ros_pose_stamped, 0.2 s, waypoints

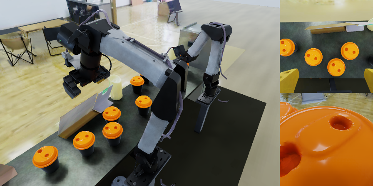R 373 -304 63, 77 39 -51, 45 -89 -2, 71. L 269 346 309, 45 -3 -89, 0 -100 3, 94. Camera -196 606 663, 51 -61 -61, -77 -64 0
right_pose: {position: {x: 0.3726, y: -0.3044, z: 0.0629}, orientation: {x: -0.846, y: -0.195, z: -0.481, w: 0.122}}
right_gripper: {position: 0.0709}
left_pose: {position: {x: 0.2687, y: 0.3461, z: 0.3093}, orientation: {x: 0.973, y: 0.003, z: 0.231, w: 0.015}}
left_gripper: {position: 0.0940}

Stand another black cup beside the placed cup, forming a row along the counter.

right_pose: {position: {x: 0.3848, y: -0.2954, z: 0.0636}, orientation: {x: -0.817, y: -0.239, z: -0.503, w: 0.148}}
right_gripper: {position: 0.0690}
left_pose: {position: {x: 0.2689, y: 0.3461, z: 0.3095}, orientation: {x: 0.973, y: 0.003, z: 0.231, w: 0.015}}
